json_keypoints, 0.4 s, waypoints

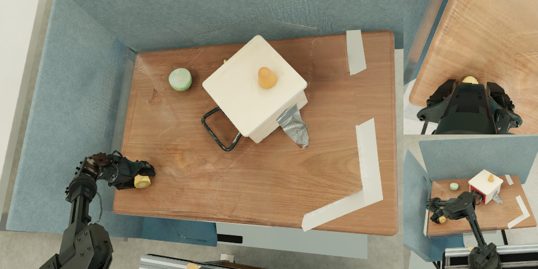R 241 207 18, 2 -14 -99, 53 -84 13, 46. Camera 163 -243 784, 22 38 -90, 14 -92 -35
{"arm": {"points": [238.2, 223.7, 136.7, 223.7, 234.4, 13.5, 258.6, 178.9, 22.3]}}

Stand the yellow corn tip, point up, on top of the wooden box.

{"arm": {"points": [238.3, 223.6, 136.7, 229.0, 226.1, 14.8, 253.5, 187.0, 21.0]}}
